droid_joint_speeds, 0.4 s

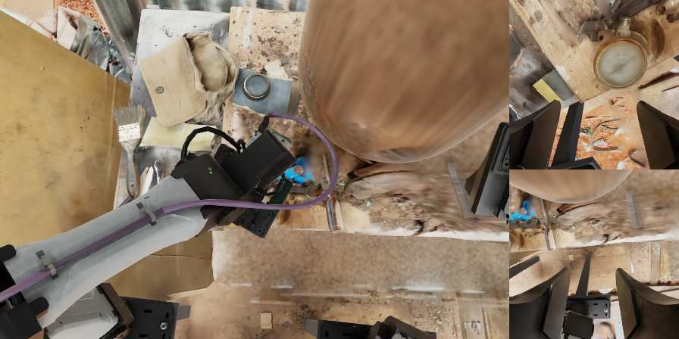R joints -20 65 90 -78 -12 -15, 222 -281 317, 63 -1 -78, -1 -100 0, 49. L joints -45 86 56 -42 -8 -19, 214 35 86, 32 -13 -94, -41 -91 -1, 82. Camera 55 1 778, 32 2 -95, 11 -99 1

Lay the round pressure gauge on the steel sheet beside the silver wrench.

[0.00, 0.00, 0.00, 0.00, 0.00, 0.00, 0.43, -0.06, 0.09, 0.10, -0.05, 0.04, 0.03, 0.05]
